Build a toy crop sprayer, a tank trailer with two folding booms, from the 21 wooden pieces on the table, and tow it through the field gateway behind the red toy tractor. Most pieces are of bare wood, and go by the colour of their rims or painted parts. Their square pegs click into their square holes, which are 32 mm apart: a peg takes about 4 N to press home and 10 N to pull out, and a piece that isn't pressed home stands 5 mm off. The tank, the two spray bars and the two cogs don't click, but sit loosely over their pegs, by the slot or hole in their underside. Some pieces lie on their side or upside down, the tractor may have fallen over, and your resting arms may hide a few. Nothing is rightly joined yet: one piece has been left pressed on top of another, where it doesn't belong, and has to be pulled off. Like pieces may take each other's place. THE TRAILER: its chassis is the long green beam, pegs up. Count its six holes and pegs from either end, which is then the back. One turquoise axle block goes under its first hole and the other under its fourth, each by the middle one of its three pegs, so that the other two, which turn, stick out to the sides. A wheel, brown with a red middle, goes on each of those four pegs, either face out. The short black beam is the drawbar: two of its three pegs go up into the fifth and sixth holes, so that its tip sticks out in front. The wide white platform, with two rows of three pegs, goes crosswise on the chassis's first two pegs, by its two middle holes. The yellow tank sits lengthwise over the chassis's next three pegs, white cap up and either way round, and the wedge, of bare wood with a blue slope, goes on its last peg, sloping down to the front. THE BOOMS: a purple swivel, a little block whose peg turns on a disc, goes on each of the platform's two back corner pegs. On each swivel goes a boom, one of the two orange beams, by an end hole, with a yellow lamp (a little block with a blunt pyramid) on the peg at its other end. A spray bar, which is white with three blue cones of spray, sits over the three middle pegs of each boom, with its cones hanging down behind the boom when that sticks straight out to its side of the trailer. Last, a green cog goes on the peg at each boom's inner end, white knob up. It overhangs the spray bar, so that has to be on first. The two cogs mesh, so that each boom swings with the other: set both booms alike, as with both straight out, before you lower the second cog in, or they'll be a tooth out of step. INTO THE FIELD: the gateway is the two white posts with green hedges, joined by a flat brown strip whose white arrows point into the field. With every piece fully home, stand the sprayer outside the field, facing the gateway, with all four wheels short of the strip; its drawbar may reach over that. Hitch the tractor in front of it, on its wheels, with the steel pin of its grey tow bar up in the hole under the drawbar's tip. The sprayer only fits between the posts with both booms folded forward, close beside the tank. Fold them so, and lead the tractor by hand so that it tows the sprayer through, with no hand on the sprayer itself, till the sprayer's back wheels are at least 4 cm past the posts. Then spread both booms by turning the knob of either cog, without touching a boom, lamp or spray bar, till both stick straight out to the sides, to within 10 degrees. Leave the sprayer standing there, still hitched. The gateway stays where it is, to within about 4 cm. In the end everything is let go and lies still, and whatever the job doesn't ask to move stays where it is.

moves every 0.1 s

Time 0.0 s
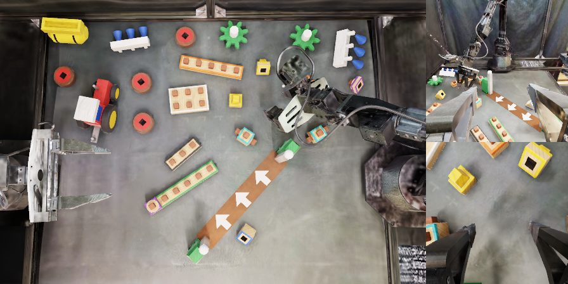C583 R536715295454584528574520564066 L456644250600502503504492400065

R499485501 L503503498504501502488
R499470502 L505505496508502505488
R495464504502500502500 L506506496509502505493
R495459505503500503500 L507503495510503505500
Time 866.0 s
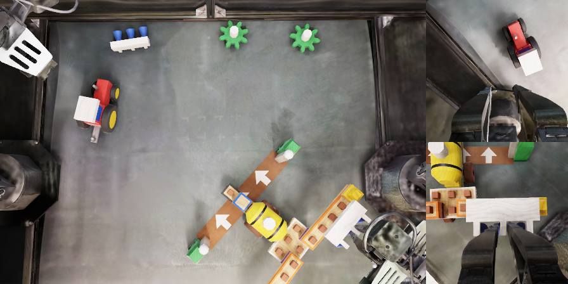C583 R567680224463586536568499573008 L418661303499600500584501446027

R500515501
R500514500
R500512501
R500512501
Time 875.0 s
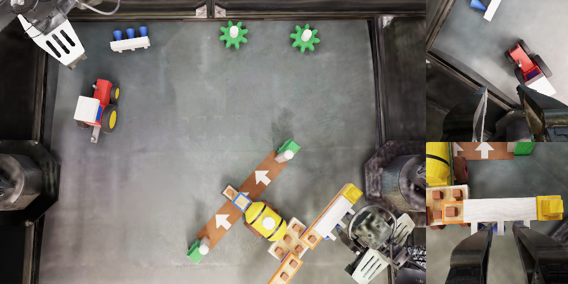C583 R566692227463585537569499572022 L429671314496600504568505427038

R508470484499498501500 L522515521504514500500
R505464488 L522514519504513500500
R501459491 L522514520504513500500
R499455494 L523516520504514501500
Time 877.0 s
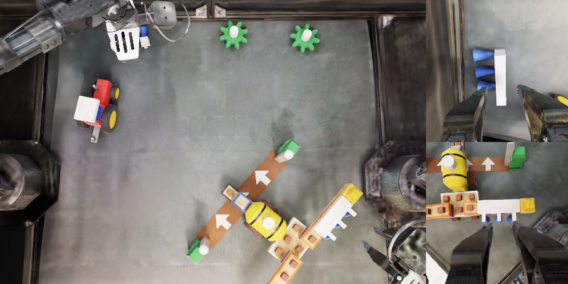C583 R569666223463585537569499572022 L453700332497599514519514403038

R500496496 L503502501
R499496496 L502499500
R499496496 L501497500
R499496496 L502497499
R499496497 L502496499
R500496496 L502496499
R499496496 L501496499
R499496496 L501497499
R499496496 L502496499
R499496496 L501496500
R499495495 L501496500
R499496496 L501497499
R499495496 L501497499
R499496496 L501496500
R499496496 L501496500
R499496496 L501496499
R499496496 L500496500
R499496496 L501496500
R499496496 L501497499
R499495496 L501496499
R500496496 L501496500
R499496496 L501497500
R500496496 L502496500
R500496497 L502504502
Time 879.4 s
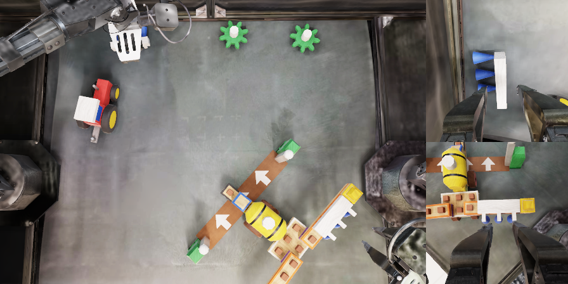C583 R569665223463585537569499572022 L454701332496599515518515403038

R499496496 L501510504
R499496496 L501514504501500499500
R499496496 L499512503
R499496497 L499509503
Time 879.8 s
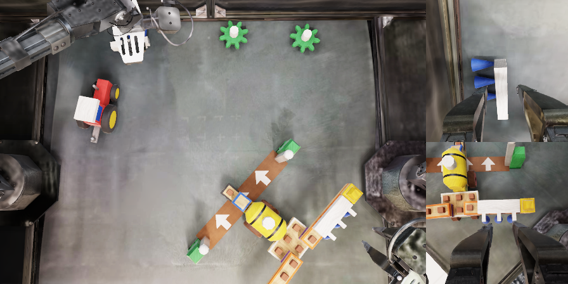C583 R569665223463585537569499572022 L455706333497599515517515403038

R499496496 L498507502
R500496496 L497507502
R499496496 L497506503
R499496496 L497507503
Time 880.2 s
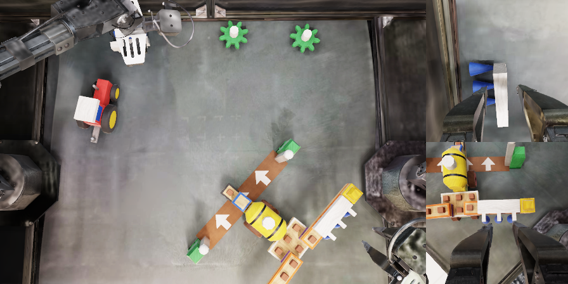C583 R569665223463585537569499572022 L455709333497599515517515403038

R499497496 L497508503
R499496496 L497504503
R499496496 L497501501
R499496496 L497499502
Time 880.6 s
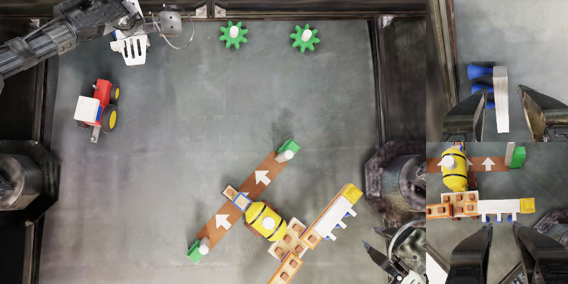C583 R569665223463585537569499572022 L455711333497599515517515403038

R499496496 L497498502
R499496496 L497499502
R499497496 L498498502
R499496496 L498498501
R499496495 L497498501
R499496496 L498498502
R499496497 L497498502
R500497496 L497498501
R499496496 L498497502
R499496496 L498497502
R499496496 L499497501
R499496496 L498498502
R499496496 L499498501
R499496496 L499497501
R499496496 L498498502
R500497495 L498498501
R499496497 L498497501
R499497496 L499498502
R499497496 L498497501
R499496496 L499497502
R500496497 L499498501
R499496495 L498498501
R499496496 L498497502
R499496496 L499497502
R499496496 L498497501
R499496496 L499497502
R499496496 L499497502501499499462
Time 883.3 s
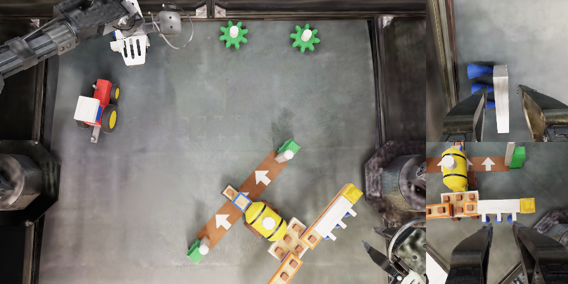C583 R569665223463585537569499572022 L454711333497599515517515403031

R499496496 L500497500501499499462
R499496496 L498497502501499499476
R499496495 L498498501501499500486
R499497497 L499497502501499499486
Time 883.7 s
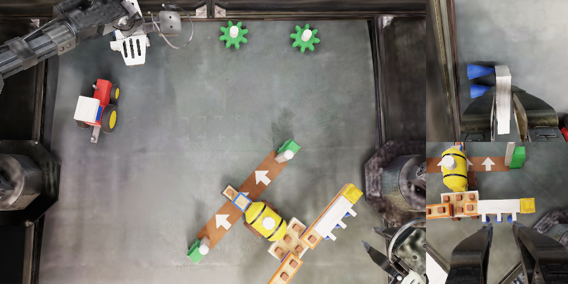C583 R569665223463585537569499572022 L454711334497599515518516403015

R499496496 L499497501501500499486
R499496496 L499497501
R499496497 L499498501
R499496496 L498498501
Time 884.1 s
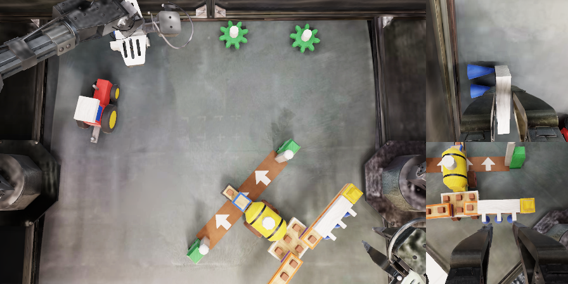C583 R569665223463585537569499572022 L454711334497599516518516403015

R499496496 L498498501
R499496496 L498498500
R499496496 L499497501
R499496496 L499498501
R499496496 L499497501
R499496496 L499496501
R499496496 L499497501
R499496496 L498497501
R499496496 L498497501
R500496496 L499497501
R500496496 L498498501
R484497496501500502505 L506487496499499498490
R469498495502502505505 L515476490498498495490
R467499496502503505500 L516472491499498495490
R465499498502503505500 L527475485499497492490
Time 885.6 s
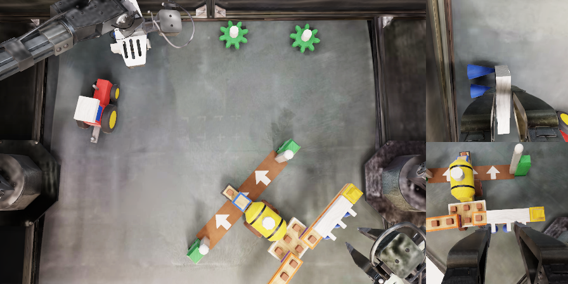C583 R561666223461583541572499570026 L456708331499599512521512403015

R461499499502502506500 L532482478496496490490
R457500500502502506500 L537484472495495489490
R470497500501501505500 L528486482497497492490
R469498502502501505500 L527485481497496492490
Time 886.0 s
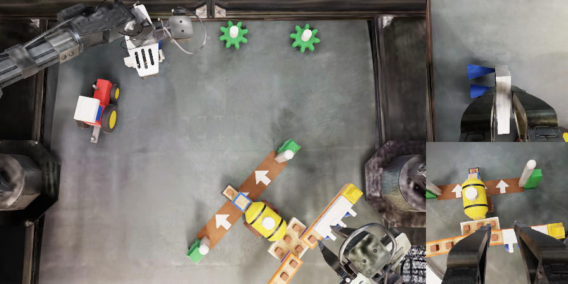C583 R549668224459579545574501567026 L465706322507600506527504404015

R465499503503500505500 L529484477495495491490
R458500506503501505500 L533483472494494490490
R470498503502501504500 L527485479497497492490
R470499505502500504500 L526483479496496492490
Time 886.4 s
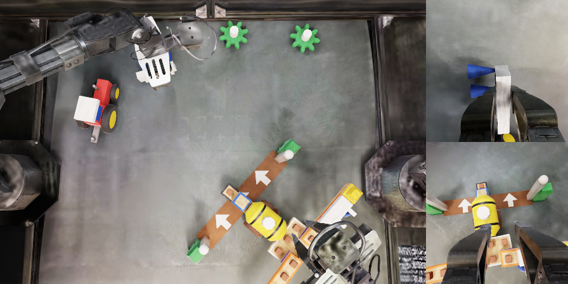C583 R538670226457576549576501565026 L472705314513599499532494406015

R465500506503499504500 L529483476495496491490
R459503511503500505500 L532481470493495490490
R471499507502500504500 L526484477496497493490
R472500508502500503500 L526481478496497493490
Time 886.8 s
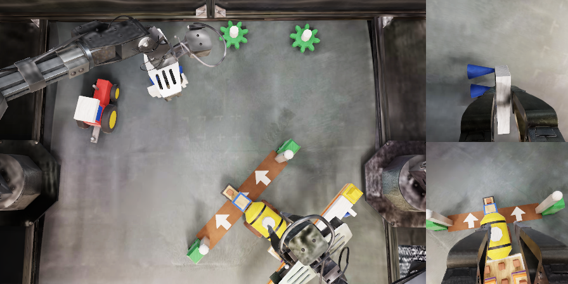C583 R528673230456574552577501564026 L479703306519598492537486408015

R467501510503499504500 L526481474494496492490
R461503515503500504500 L531480468492495491490
R472500511502500503500 L524481476495497493490
R478503511 L523481476494497493490
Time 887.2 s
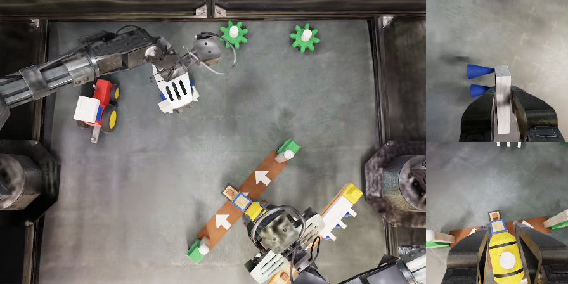C583 R518676235456571555578500563026 L486701297525596484541475412015

R480508512 L524479472493496493490
R478512515501499502500 L528476467491496492490
R485508513 L521480475494498493490
R492501506 L521479474494498493490
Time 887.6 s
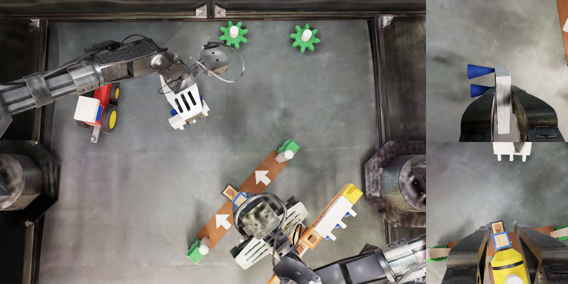C583 R512681240456570556578500562026 L492698288530592476544465417015

R497496499 L523477471492496493490
R498495499 L525476465490495493490
R499495497 L520478474494498494490
R498495498 L519477473494498494490
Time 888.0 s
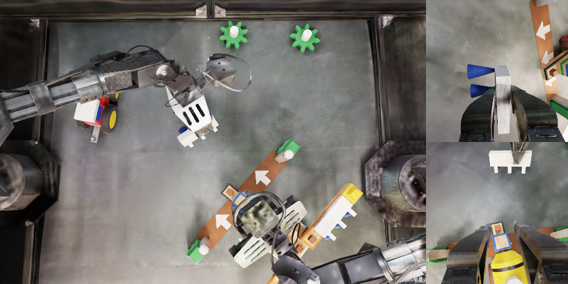C583 R512681240456570556578500562026 L497695278534589469547455424015

R498495497 L521474471492497493490
R498495498 L523472465490496493490
R498494497 L519476473493498494490
R499496498 L517475473493499494490
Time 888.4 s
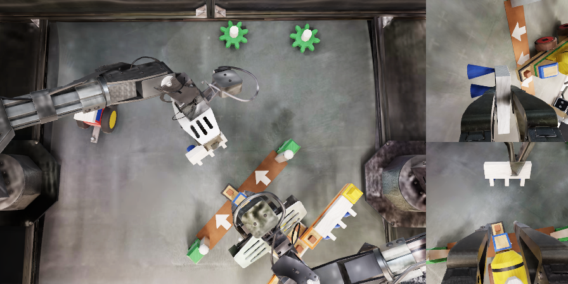C583 R512681240456570556578500562026 L502692268538584461549446431015

R499495497 L517474470491498495490
R499496498 L518472468490497495490
R498495496 L514475471492499495490
R499495498 L513476476494499495490
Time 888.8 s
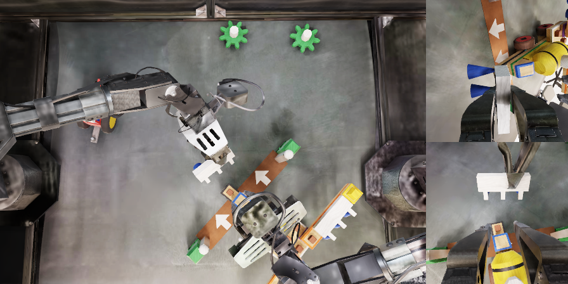C583 R512681240456570556578500562026 L505688260541579454550439439015

R499494497 L511477480495499495490
R499495498 L511477482495499495490
R499495497 L510478484496500495490
R499495497 L508480488497500496490
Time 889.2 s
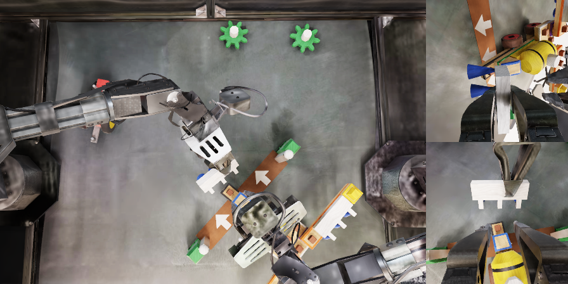C583 R512681240456570556578500562026 L507686255543575450551434444015

R499495498 L508482489497500496490
R499494497 L507481489497500496490
R499495497 L507482489497500496490
R499495497 L507481488497500496490
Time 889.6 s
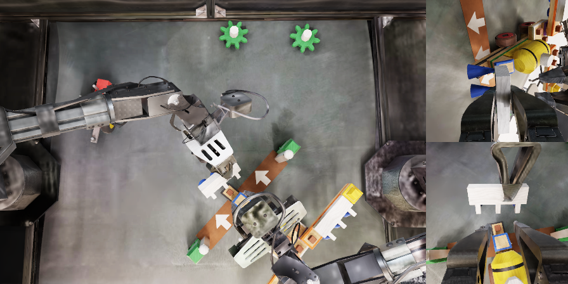C583 R512681240456570556578500562026 L508685252544574448551432447015

R499496497 L507482491499500496490
R499495497 L505484494500500496490
R499495497 L505484495500501496490
R499494498 L504484497500501496490
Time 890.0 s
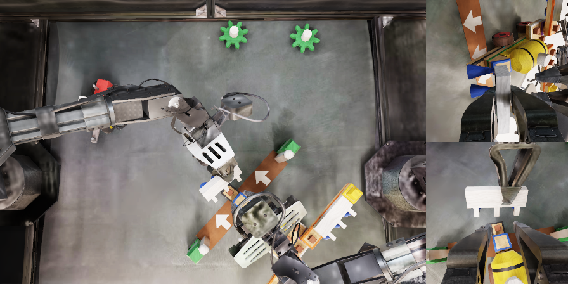C583 R512681240456570556578500562026 L509684251544573448552432448015

R499496498 L504486497500501497490
R499496498 L504486497500501496490
R499495498 L504487497500501496490
R499496497 L504487498500501497490
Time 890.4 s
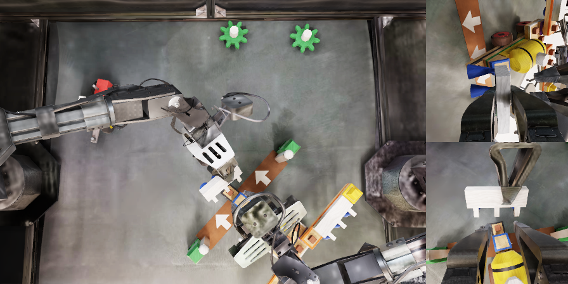C583 R512681240456570556578500563026 L509684251544573447551432448015

R499495497 L504486498501501496490
R499495498 L504486497501501496490
R499496497 L504487498500500496490
R499495497 L503488497500501497490
R499494497 L503487497500501497490
R499494498 L503487497500501497490
R499495498 L504487497501501496490
R499495498 L503488497501501497490
R499495498 L503487498501501497490
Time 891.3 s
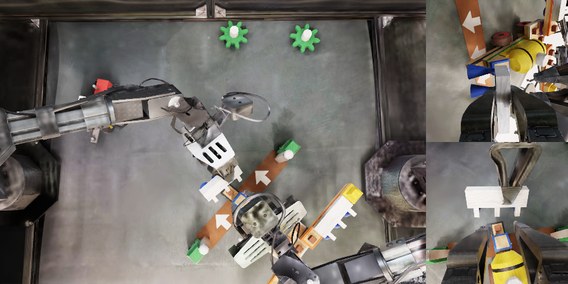C583 R512681240456570556578500563026 L509684251544573448551432448015

R499496498 L503487497500501496490
R499495498 L504485496500501496490
R498495498 L504487497500501496490
R499495498 L503488497500501497490
R499496498 L503487497500501496490
R499495498 L504486498501501496490
R499495498 L503488498501501497490
R499496499 L504487498501501496490
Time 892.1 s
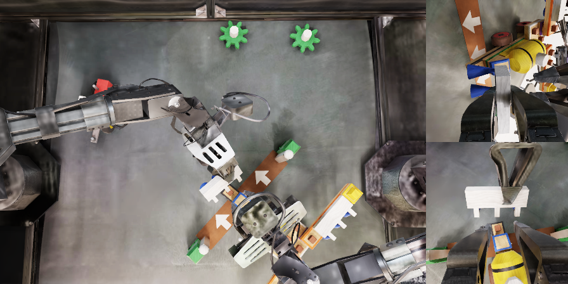C583 R512681240455570556578500563026 L509684251544573447552432448015

R499495498 L504486497500501496490
R499495498 L503487497500501496490
R499496498 L502488496500501497490
R499495498 L503486497501501497490
R499495498 L503487498501501496490
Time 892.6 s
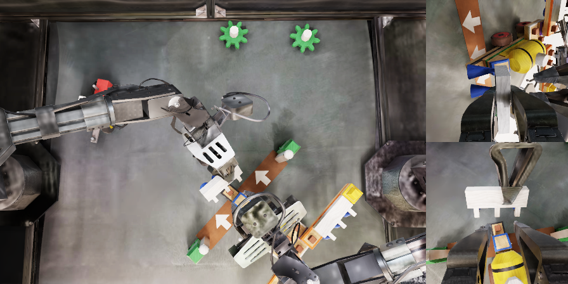C583 R512681240455570556578500563026 L509684251544573447552432449015

R499496498 L503487498501501496490
R499494498 L504486498500501496490
R499495499 L503487497500501497490
R499495498 L502487496500502497490
R499496498 L503488497501501496490
R499496498 L503487497500501496490
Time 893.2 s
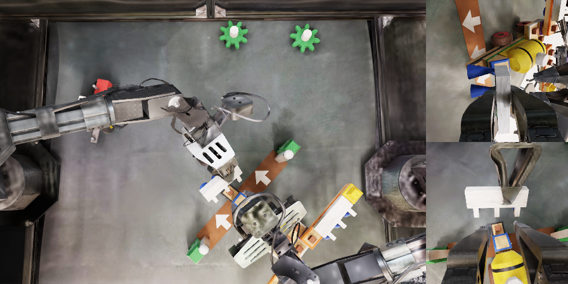C583 R512681240455570556578500563026 L509684251544573447552432449015

R499496498 L504487497500501496490
R499495498 L504487497500501496490
R499496498 L504487498501501496490
R496500500501499503500 L503487498501501496490
R493504501503499503500 L503487497501502496490
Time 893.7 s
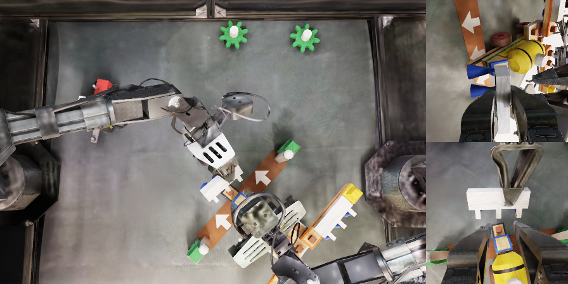C583 R511681240454569556578501563026 L509683251545573448552431449015

R493506502503499503500 L503487497501501497490
R496505502 L503488497501501497490
R496504502502500502500 L503488496500502497490
R495505501 L503487497500501497490
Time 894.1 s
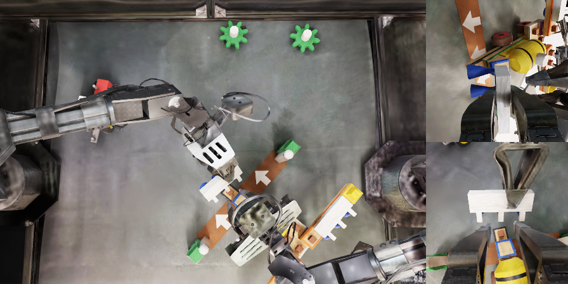C583 R509683241453567558578501563026 L509684251544573448552432448015

R495506502502500502500 L504487497500501496490
R495506503503500502500 L504487498500501496490
R496504503502500502500 L504487497500501496490
R498502502 L504487499501501496490
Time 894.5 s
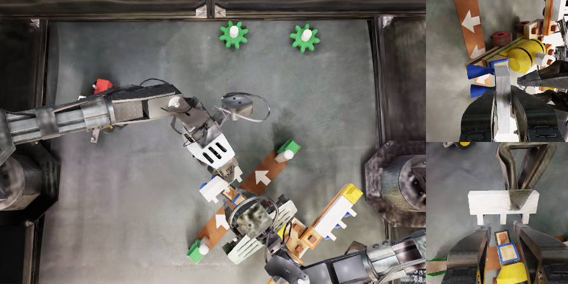C583 R508685241451564559578501563026 L509684251544573447552431449015

L503488498501501497490
L504488497501501497490
R500499502 L503487497500501496490
L504486498500501496490
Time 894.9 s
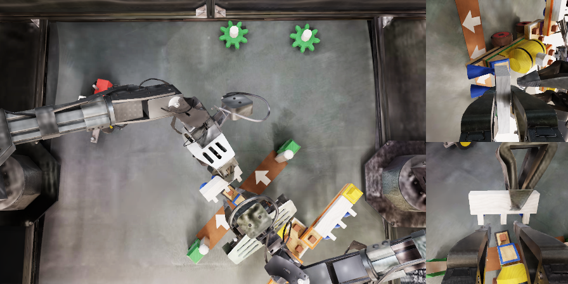C583 R508685241451564559578501563026 L509684251544573448552432448015

L504486497501501496490
L503487497501501497490
L503488497501501497490
L503487498500501496490
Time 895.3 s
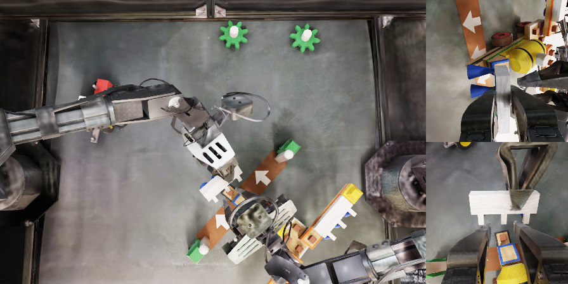C583 R508685241451564559578501563026 L509684251544573448552432448015

L504486497500501496490
L503487498500501496490
L503487497500501496490
L503487497500501496490
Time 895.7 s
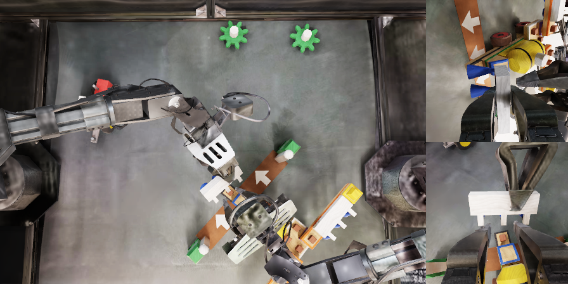C583 R508685242451564559578501563026 L509683251544573447551431449015

L503488497501501497490
L503488498501501497490
L502489497501501497490
L503487497500501496490
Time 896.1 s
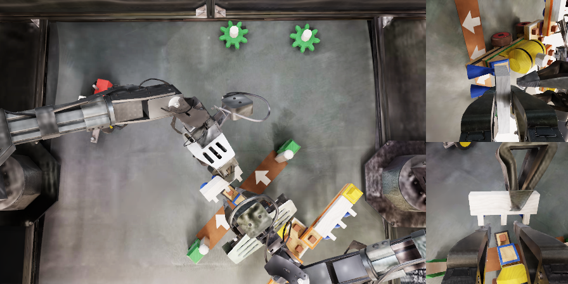C583 R508685242451564559578501563026 L509684251544573448551432448015

L503486497500501496490
L503487497500501497490
L502489498501501497490
L503488497500501497490
L503488497500501497490
L503488498501501497490
L503486498501501496490
L503488497500501497490
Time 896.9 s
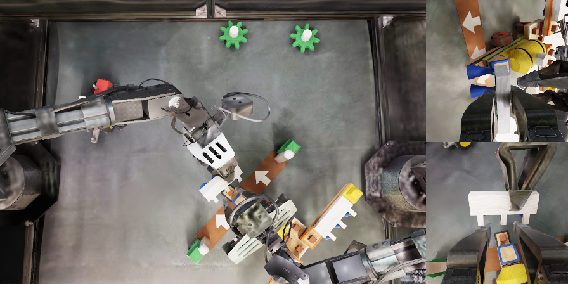C583 R508685242451564559578501563026 L509684251544573448551432448015

L504486497500501496490
L504487497500501496490
L503488497500501497490
L503488497501501497490
L503488499501501497490
L504486497500501496490
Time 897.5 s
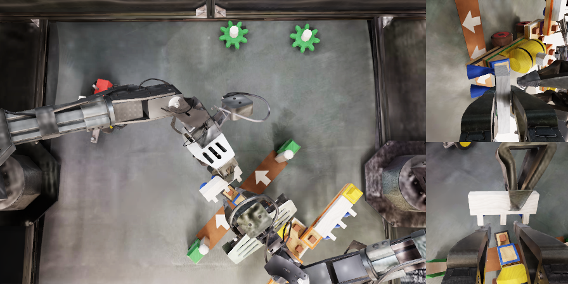C583 R508685242451564559578501563026 L509684251544573448551432448015

L503487497500501496490
L504487498500501496490
L503488498500501497490
L504487498501501497490
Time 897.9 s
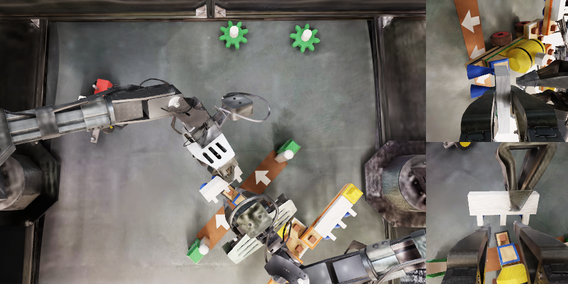C583 R508685242451564559578501563026 L509684251544573447551431448015

R498504503 L503488497501501497490
R497508506 L503487498500501496490
R496509507 L504486498500501496490
R497509506 L504486498500501496490
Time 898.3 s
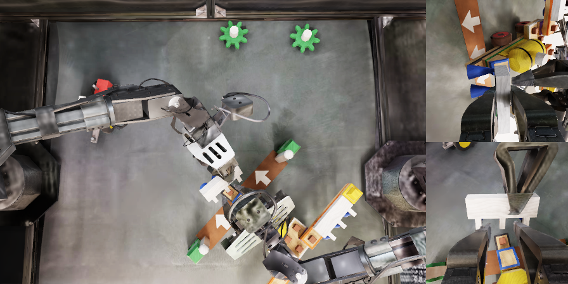C583 R507686243450564559578502563026 L509683251544573447551432448015

R497510505 L503488498501501496490
R496510505 L503488498501501497490
R496509505 L503488498500501497490
R496509506 L503487497500501497490
